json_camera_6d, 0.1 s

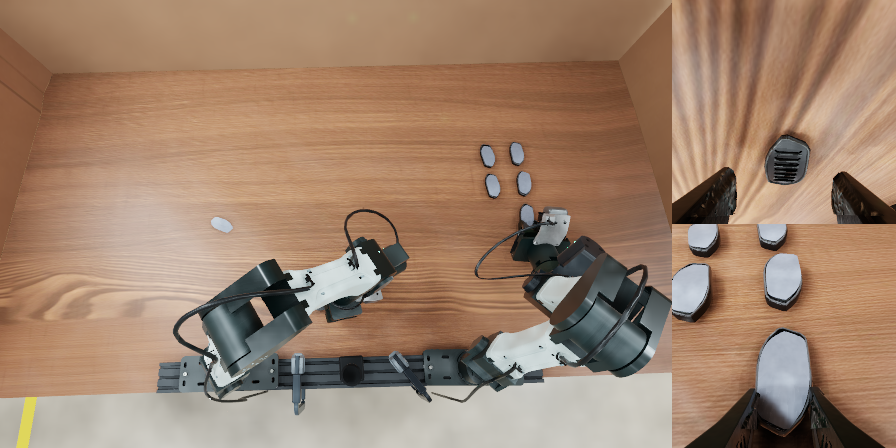R 441 3 921, 7 -63 77, 100 7 -3, 30. L -18 168 871, -33 39 86, 25 91 -32, 45. Camera 903, -4 -32 -95
{"right": {"position": [0.441, 0.003, 0.921], "rotation": [0.036, -0.773, -0.633, 0.997, 0.072, -0.032], "gripper": 0.030}, "left": {"position": [-0.018, 0.168, 0.871], "rotation": [0.910, -0.109, 0.401, 0.251, 0.914, -0.320], "gripper": 0.045}}

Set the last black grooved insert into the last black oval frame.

{"right": {"position": [0.452, -0.003, 0.920], "rotation": [0.030, -0.767, -0.641, 0.995, 0.083, -0.053], "gripper": 0.025}, "left": {"position": [-0.020, 0.172, 0.881], "rotation": [0.904, -0.103, 0.414, 0.251, 0.913, -0.321], "gripper": 0.046}}
